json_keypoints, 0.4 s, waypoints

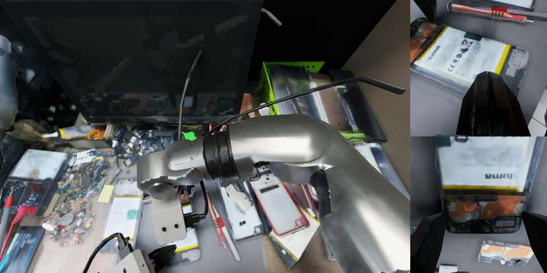R 184 77 18, 0 -1 -100, -23 97 0, 67. L 79 73 16, 50 -70 -50, -82 -58 -1, 0. Camera 104 5 426, 51 0 -86, 1 -100 0
{"right": {"points": [184.3, 77.7, 137.7, 193.9, 34.8, 17.9, 173.6, 119.3, 17.5]}, "left": {"points": [18.7, 157.7, 76.9, 71.0, 67.6, 16.4, 87.3, 79.2, 16.5]}}

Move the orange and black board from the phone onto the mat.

{"right": {"points": [197.0, 70.9, 150.8, 203.3, 33.8, 29.9, 188.1, 113.0, 31.8]}, "left": {"points": [19.7, 159.0, 74.4, 71.1, 69.5, 12.4, 87.4, 81.2, 12.3]}}
